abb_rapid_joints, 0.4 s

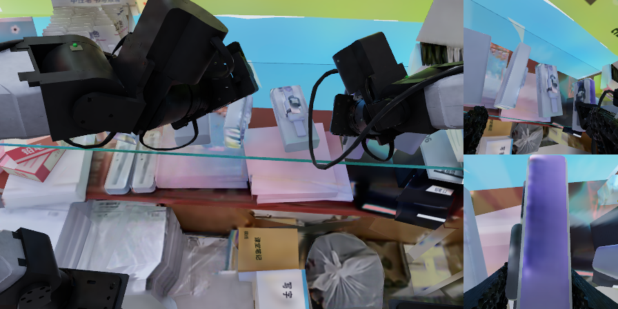R joints 32 91 47 -15 21 31, 341 -168 59, 61 -5 -79, -10 -100 -1, 45. L joints -53 73 54 -23 -27 -62, 278 66 196, 76 -26 -59, 10 -85 51, 94. Camera -81 -4 539, 56 10 -82, 10 -99 -5
T_ROB_R: MoveAbsJ [32.3,91.0,47.5,-14.8,21.0,31.5], vmax, fine, tool0;
T_ROB_R: g_MoveTo 44.9;
T_ROB_L: MoveAbsJ [-53.2,72.6,53.8,-22.5,-27.0,-61.7], vmax, fine, tool0;
T_ROB_L: g_MoveTo 94.0;

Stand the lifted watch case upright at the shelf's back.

T_ROB_R: MoveAbsJ [33.0,80.4,48.3,-8.6,10.7,35.9], vmax, fine, tool0;
T_ROB_R: g_MoveTo 26.3;
